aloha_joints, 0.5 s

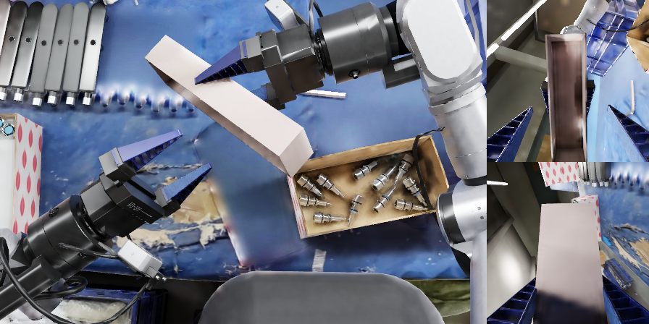R joints -56 -26 19 -74 66 -81 126, 379 80 230, -19 96 -21, -21 -25 -95, 72. L joints 24 69 -9 -138 9 -26 125, 291 103 239, 51 -85 11, -21 -25 -95, 103. Camera 161 8 865, 19 4 -98, 1 -100 -4
[0.416, 1.204, -0.162, -2.404, 0.164, -0.459, 2.184, 1.00, -0.984, -0.459, 0.327, -1.288, 1.153, -1.413, 2.199, 0.70]

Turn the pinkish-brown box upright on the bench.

[0.115, 1.134, -0.345, -2.401, 0.152, -0.250, 2.152, 1.00, -0.984, -0.459, 0.327, -1.288, 1.153, -1.413, 2.199, 0.30]
